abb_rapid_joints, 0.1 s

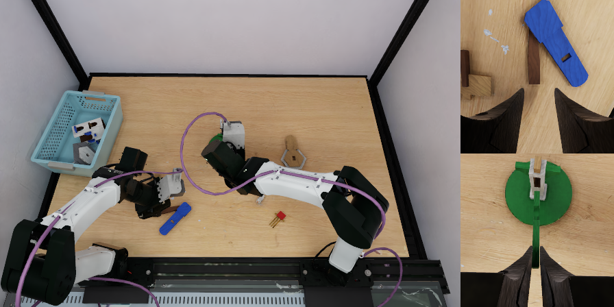R joints 56 101 65 -14 37 37, 311 -5 114, 79 9 -60, 9 -100 -2, 8. L joints -14 71 34 -40 27 58, 182 208 50, 9 -48 -87, -97 -24 4, 35. Camera -152 0 963, 50 -1 -87, 0 -100 1
T_ROB_R: MoveAbsJ [55.7,100.9,64.5,-13.5,36.8,36.5], vmax, fine, tool0;
T_ROB_R: g_MoveTo 7.7;
T_ROB_L: MoveAbsJ [-13.9,70.5,33.6,-39.9,27.5,58.1], vmax, fine, tool0;
T_ROB_L: g_MoveTo 35.5;

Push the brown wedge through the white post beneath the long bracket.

T_ROB_R: g_MoveTo 0.0;
T_ROB_L: MoveAbsJ [-15.2,73.4,31.9,-34.0,26.5,56.6], vmax, fine, tool0;
T_ROB_L: g_MoveTo 34.4;
